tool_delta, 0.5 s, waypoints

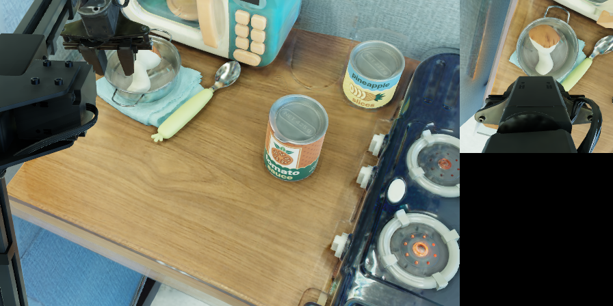R -135 510 442, 6 100 3, 100 -5 -6, 24. Camera 594, 0 85 53, 100 0 0

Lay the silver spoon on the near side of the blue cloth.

R479588533523500571504
